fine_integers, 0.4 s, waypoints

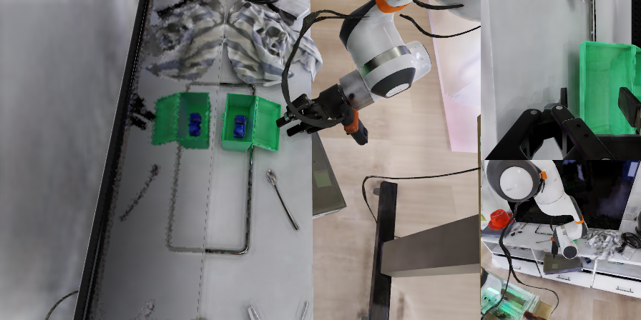R 548 -185 45, 73 41 -56, 58 7 81, 55. Camera 576 217 828, 8 -34 -94, -97 -23 1
54811,-18523,4542,14816,19836,12078,5484

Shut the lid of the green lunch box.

56008,-18162,3722,14713,19821,12091,5482
